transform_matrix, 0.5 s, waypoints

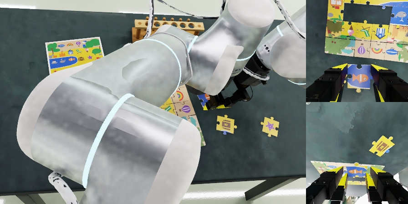R 601 -134 71, -14 48 -86, -96 -26 1, 66. L 592 -101 66, 0 -2 -100, 96 27 -1, 51. Camera 145 206 850, 48 -16 -86, -7 -99 15
right matrix: 0.225 -0.964 -0.140 0.601 -0.835 -0.265 0.483 -0.134 -0.503 0.008 -0.864 0.071; gripper: 0.066
left matrix: -0.270 0.963 -0.001 0.592 0.963 0.270 -0.021 -0.101 -0.020 -0.006 -1.000 0.066; gripper: 0.051

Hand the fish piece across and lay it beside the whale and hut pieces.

right matrix: 0.032 -0.999 -0.013 0.576 -0.870 -0.035 0.491 -0.184 -0.491 -0.004 -0.871 0.061
left matrix: -0.271 0.963 0.001 0.602 0.962 0.271 -0.021 -0.048 -0.020 -0.005 -1.000 0.059; gripper: 0.044
